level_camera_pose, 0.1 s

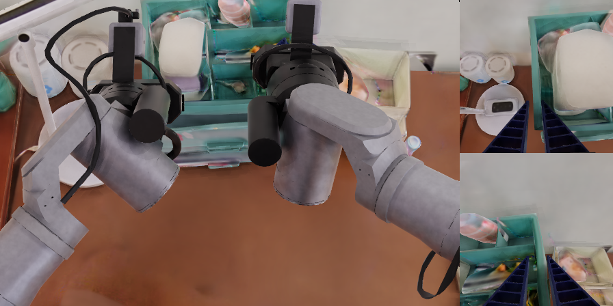R 95 756 528, 1 49 87, 100 1 -2, 28. L -124 780 467, -2 68 74, 100 1 1, 20. Camera 1008, 0 91 42, 100 0 0
R524689382501549587600501498028 L469695367498568574600501501020

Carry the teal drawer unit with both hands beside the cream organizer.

R523690381501550587600501498028 L469695366498568573600501502021
